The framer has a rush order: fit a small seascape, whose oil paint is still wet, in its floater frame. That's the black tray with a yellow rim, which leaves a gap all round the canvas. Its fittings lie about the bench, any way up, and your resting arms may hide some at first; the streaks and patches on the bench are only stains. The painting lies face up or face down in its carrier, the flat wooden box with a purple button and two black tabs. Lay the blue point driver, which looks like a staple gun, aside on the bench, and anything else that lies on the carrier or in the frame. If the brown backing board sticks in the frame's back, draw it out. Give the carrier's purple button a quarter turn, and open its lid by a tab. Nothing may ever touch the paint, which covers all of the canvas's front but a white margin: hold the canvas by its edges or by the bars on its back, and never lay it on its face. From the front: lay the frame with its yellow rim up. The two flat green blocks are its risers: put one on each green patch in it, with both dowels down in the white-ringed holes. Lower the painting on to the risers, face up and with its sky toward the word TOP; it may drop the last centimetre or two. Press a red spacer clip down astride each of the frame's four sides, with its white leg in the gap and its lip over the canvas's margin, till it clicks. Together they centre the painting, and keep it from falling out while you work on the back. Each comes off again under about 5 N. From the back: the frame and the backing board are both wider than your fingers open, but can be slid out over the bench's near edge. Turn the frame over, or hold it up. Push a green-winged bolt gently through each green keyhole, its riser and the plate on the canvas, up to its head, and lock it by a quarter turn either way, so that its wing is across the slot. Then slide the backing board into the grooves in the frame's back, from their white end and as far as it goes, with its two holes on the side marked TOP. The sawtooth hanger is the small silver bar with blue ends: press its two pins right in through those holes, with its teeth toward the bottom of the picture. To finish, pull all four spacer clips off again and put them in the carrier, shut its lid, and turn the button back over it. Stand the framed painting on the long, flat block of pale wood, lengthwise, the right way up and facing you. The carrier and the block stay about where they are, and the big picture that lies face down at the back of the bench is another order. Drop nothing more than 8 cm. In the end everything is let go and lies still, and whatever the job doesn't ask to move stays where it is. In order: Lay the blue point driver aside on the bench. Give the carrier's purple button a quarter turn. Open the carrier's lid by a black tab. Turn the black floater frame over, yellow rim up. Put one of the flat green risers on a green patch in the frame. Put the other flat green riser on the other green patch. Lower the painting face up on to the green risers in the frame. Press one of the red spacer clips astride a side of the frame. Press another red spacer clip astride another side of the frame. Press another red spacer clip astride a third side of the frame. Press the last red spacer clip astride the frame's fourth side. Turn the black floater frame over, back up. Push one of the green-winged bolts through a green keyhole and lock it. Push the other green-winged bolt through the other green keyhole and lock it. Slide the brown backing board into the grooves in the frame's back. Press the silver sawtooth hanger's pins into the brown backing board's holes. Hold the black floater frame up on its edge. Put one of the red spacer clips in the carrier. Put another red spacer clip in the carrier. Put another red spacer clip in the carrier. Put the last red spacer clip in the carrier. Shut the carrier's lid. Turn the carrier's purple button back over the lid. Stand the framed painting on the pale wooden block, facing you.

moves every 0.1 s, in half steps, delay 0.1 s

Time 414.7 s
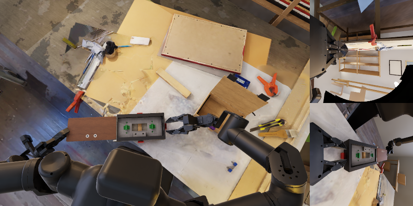C574 R515729285423564496495500600044e595634227 L388725279573501568502400500004e348638228

L520502501
L522502501
L520502501
L518502499
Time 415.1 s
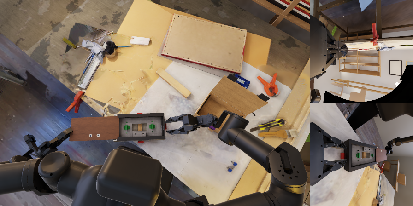C574 R515729285423564496495500600044e595634227 L392725280573501568502400500004e348638227

L514504499500500498497
L508504498
L508502500
L510502501
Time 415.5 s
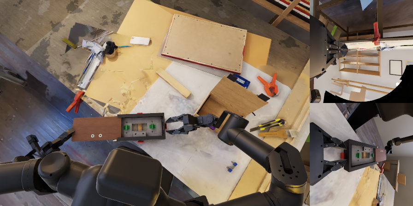C574 R515729285423564496495500600044e595634227 L394725280573500568501400500004e348639227

L512502501
L512502501
L508502500
L504502500
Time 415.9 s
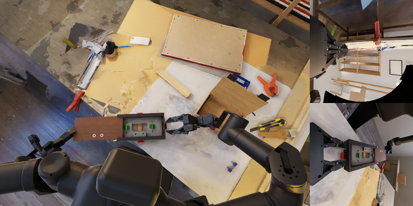C574 R515729285423564496495500600044e595634227 L396725280573500569501400500004e348639227

hold
hold
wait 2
L526502502
L550504503500502498497
